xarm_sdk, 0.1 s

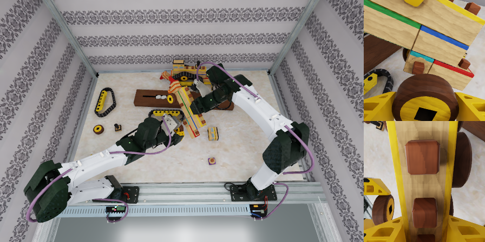R 317 -52 208, 9 60 -79, 59 -67 -44, 31. L 247 26 162, 55 -70 -46, -80 -60 -4, 51. Camera -102 2 848, 49 1 -87, -1 -100 -1
right.set_servo_cartesian([317.0, -51.5, 208.0, -150.7, -24.7, 28.2])
right.set_gripper_position(287)
left.set_servo_cartesian([246.6, 25.9, 162.4, -175.6, -62.4, -56.9])
left.set_gripper_position(469)

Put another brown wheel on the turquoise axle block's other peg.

right.set_gripper_position(0)
left.set_servo_cartesian([258.1, 18.8, 166.3, -177.2, -63.6, -53.4])
left.set_gripper_position(100)
